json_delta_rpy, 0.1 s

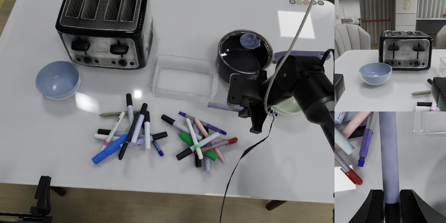R 392 -207 115, 12 16 -98, 98 -17 10, 13. L 181 284 193, 100 -3 4, -2 -100 -5, 88. Camera 111 -14 692, 42 1 -91, 3 -100 0

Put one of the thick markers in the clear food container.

{"right": {"position": {"x": 12.6, "y": 8.1, "z": 2.8}, "rotation": {"roll": -0.1, "pitch": -0.7, "yaw": -0.2}, "grip": 0.00}}
